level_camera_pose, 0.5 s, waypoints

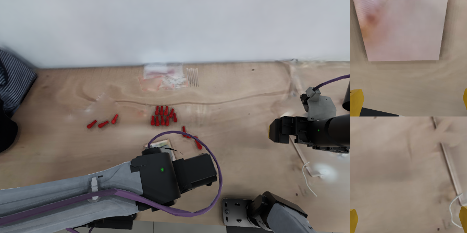R 314 412 133, 6 97 25, 98 -2 -17, 92. L -23 495 17, 5 100 2, 94 -5 34, 93. Camera 555, -2 90 43, 100 2 0
R579603283506597525598498483092 L494624254505600502594495534093

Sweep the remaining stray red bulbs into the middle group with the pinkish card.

R578601284505596528599499486093 L492625253500600501594499535093
